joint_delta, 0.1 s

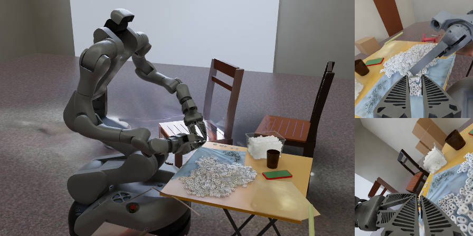R joints -70 -7 3 -112 31 -52 46, 403 45 108, 43 88 -20, 46 -40 -79, 7. L joints 87 47 0 -134 -11 20 -27, 390 72 105, 55 -65 -52, -82 -53 -21, 33. Base. Camera 883 -1600 854, -33 88 -34, 94 35 0

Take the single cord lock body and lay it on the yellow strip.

R500500500500500500500498 L495499504501501502501502 B500500500
